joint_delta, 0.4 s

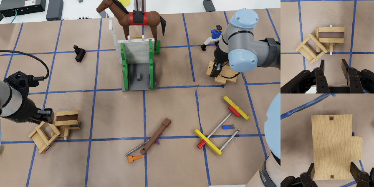R joints 81 -62 101 -130 -90 104, 619 -338 39, 1 0 -100, -92 38 -1, 76. L joints -72 -69 -128 -72 90 17, 350 344 193, 0 0 -100, 1 -100 0, 39. Camera 175 -20 791, 40 4 -91, -2 -100 -5

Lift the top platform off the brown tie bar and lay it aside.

R496503497504501493460 L500500500500500500501
